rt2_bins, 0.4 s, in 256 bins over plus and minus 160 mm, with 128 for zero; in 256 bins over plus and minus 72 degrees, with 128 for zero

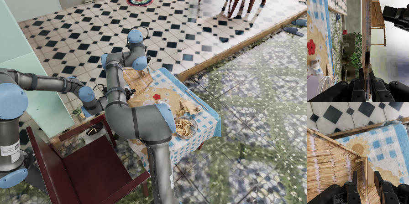R 792 -25 235, 31 9 -94, 70 -70 16, 30. L 633 -49 174, 82 -57 0, 0 0 100, 9. Camera -53 -496 1087, 57 26 -78, 42 -91 0

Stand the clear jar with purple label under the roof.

0 86 85 128 128 139 101 169 128 128 128 128 128 128 255
